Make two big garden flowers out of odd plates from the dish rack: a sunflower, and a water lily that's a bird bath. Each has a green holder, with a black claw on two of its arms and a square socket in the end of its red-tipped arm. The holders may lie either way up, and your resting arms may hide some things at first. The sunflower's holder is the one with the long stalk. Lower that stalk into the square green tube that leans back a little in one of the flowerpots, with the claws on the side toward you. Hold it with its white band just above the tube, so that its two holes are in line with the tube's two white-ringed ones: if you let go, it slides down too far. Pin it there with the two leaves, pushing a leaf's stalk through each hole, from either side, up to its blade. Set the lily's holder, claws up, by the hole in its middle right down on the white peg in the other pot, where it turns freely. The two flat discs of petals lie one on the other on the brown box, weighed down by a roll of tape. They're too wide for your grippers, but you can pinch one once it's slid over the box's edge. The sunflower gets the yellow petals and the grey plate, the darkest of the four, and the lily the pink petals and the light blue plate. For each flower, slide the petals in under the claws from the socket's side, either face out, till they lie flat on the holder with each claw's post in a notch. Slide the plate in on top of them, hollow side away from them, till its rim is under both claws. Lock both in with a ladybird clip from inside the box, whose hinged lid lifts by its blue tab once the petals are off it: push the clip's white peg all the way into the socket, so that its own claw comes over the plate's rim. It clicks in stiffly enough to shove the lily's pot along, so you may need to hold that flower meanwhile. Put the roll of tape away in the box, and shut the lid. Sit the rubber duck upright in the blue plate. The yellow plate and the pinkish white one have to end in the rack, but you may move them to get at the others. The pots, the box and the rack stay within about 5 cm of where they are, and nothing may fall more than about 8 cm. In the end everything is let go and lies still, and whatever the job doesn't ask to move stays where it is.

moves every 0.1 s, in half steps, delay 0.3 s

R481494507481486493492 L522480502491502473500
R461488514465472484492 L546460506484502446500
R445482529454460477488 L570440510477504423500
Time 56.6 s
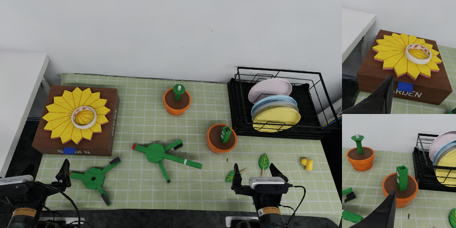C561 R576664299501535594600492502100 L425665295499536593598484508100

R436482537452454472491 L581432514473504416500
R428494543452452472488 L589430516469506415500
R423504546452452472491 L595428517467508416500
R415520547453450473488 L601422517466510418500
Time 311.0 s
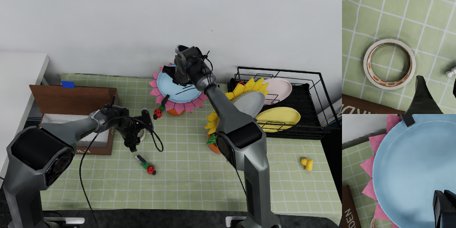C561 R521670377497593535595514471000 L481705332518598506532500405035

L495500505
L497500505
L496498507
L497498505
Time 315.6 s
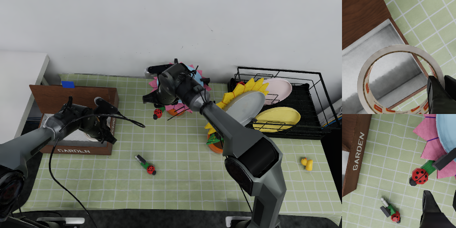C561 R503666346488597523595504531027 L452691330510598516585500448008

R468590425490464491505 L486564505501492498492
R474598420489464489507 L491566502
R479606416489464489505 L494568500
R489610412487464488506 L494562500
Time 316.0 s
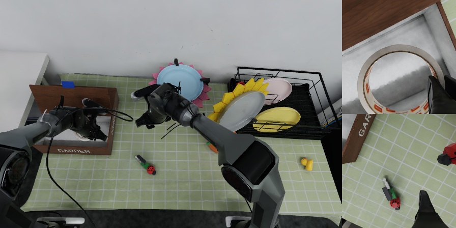C561 R498679333490598515586501550035 L445701333509598517589500454008

R495608410487466488500 L494558498
R504596414489468489507 L494542498
R509586420490470489505 L494530498
R508562440493478494500 L494514498
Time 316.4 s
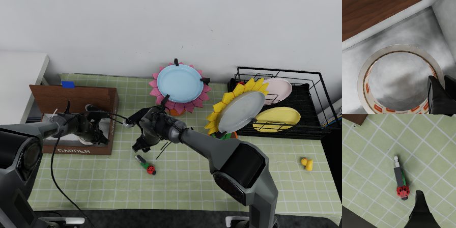C561 R496695319495600505575500566043 L445711333509598517589500455008

R507544460495486497500 L495508497
R503524480496492499500 L493504496
R503514490 L493504496
R502510494 L493506494
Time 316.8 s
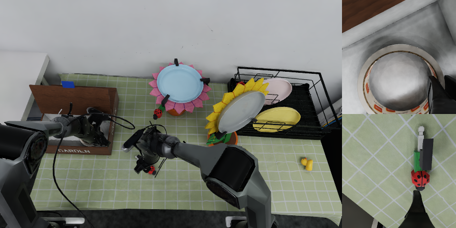C561 R497705308500600501565500576048 L445714333509598517589500455008

R503510495 L493506494
R503510497 L495504497
R503508497 L496502499
R503506497
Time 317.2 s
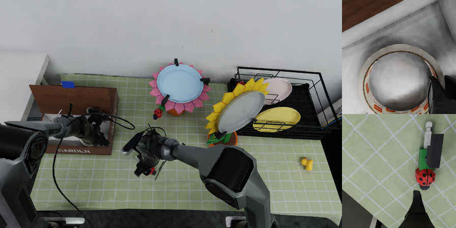C561 R497706307499600500564500577048 L445714333509598517589500455008

R501502498
hold
hold
hold
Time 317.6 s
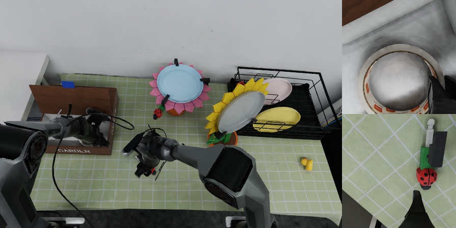C561 R497707306500600499564501577048 L444715333509598518590500456008

R497532503 L500500500500500500514
R495566505
R495578505 L500498500500500500511
R499574504
R499548504 L501470498
R501530504 L501442498
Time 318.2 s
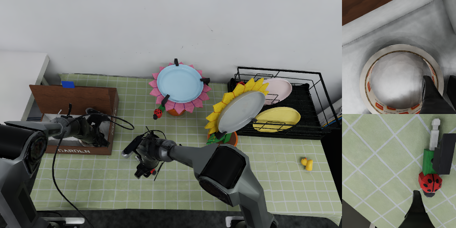C561 R497716306500600499563501577048 L444715333509598518590500456021

R501512504 L501416496
R501504504 L501404496
R503502505 L499420502
R503500503 L499442502
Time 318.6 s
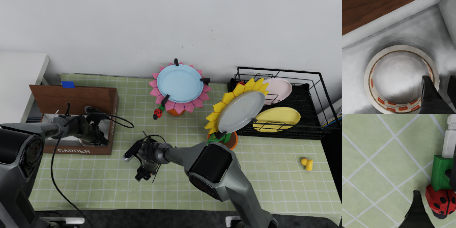C561 R497722306499600499563501577048 L444708332509598518590500457022

R503500503 L498468501
R503500503 L499482502
R503500503 L499486504
R503500503 L498486506
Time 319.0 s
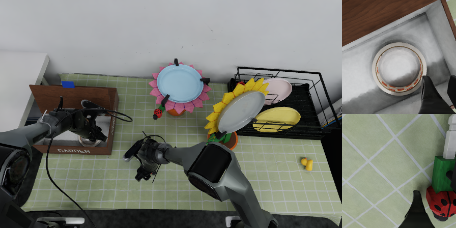C561 R496722306499600499563501577048 L445699332509598517590499456022

L498486506
L500488506
L501490504
L499494502
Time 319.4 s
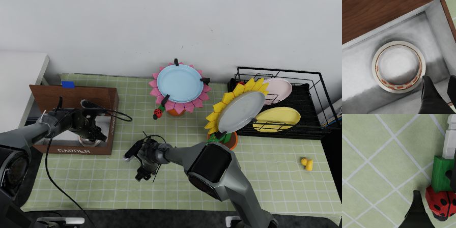C561 R497723306499600499564501577048 L444698332509598517590499456022

hold
hold
hold
R498500501502500501469
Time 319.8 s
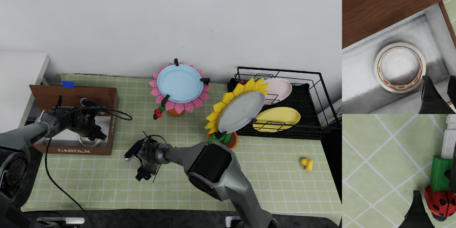C561 R497723306500600499564501577048 L444697332509598517590499456022

R498500501502500501469
R498500499500500500482
R498498499500500500487
R498498499500500500487
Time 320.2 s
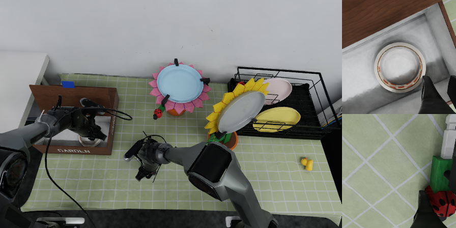C561 R497723307500600499564501577030 L444697332509598517590499456022

R498500499500500500488
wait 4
R497448503501506502490 L495456519502496499500
R494396509501512504490 L492412539505492497500
R483372518500530515490 L482378551507488498500
R472372528500546523490 L476368551507486498500
R463376536498564531490 L470380556507482498496
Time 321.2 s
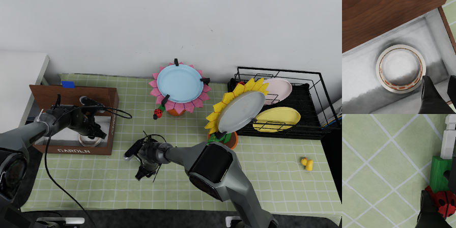C561 R496717307499600500565501576030 L444691336510598520590500457022

R460376541494574536490 L468390564507480498500
R464368540491578541490 L463404575509476496493
R469362539489578542490 L459416584509474496494
R480358536486576544490 L454434587509474496493
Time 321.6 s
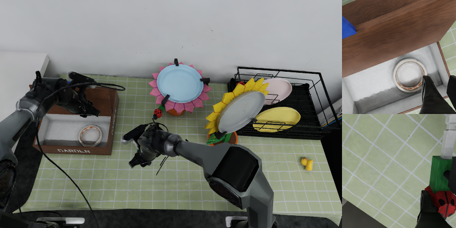C561 R491697313485599504584510553030 L440669347509596526594500465018

R489354534484576545490 L452442585509474496500
R506354531482574545490 L451462582509472498500
R521354529480574544490 L448478579507472498500
R537360524478572544490 L452534572503472497491
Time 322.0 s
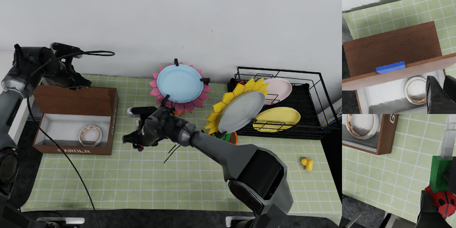C561 R487675320466594510594532512030 L433654362507593536598501479009

R548366521478572544490 L454582564501474496491
R562372515476570543490 L469614546497482497500
R572378509476570543490 L481622530494488498500
R582388497473570545490 L491578487494494500500
